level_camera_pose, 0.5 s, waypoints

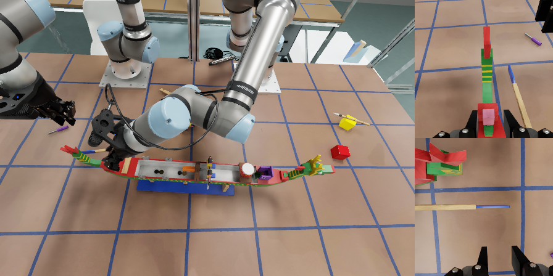R -423 486 325, 0 100 0, -100 0 -3, 28. L -270 504 219, -71 71 2, 4 1 100, 30. Camera 706, 6 86 50, 100 -6 0
R394621331500600500400500497028 L432626305429571502504501600030

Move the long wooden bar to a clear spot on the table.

L433625305430571502503501600030
